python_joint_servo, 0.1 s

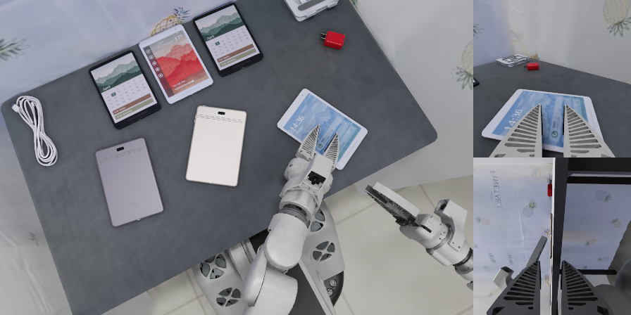R joints -123 -12 28 -84 77 -47 54, 93 -291 3, 90 44 0, 0 0 -100, 39. L joints 76 11 44 -100 -11 33 -8, 266 -232 32, 56 -72 -42, -79 -61 0, 39. Base. Camera 168 55 774, 18 -8 -98, -41 -91 0
right.servo_j([-2.138, -0.217, 0.493, -1.458, 1.341, -0.828, 0.937])
right.gripper.move(0.039)
left.servo_j([1.320, 0.183, 0.773, -1.742, -0.185, 0.575, -0.133])
left.gripper.move(0.039)
base.move(0.000, 0.000, 0.000)

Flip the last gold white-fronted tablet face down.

right.gripper.move(0.040)
left.servo_j([1.265, 0.161, 0.760, -1.661, -0.196, 0.554, -0.160])
left.gripper.move(0.040)
base.move(0.000, 0.000, 0.001)
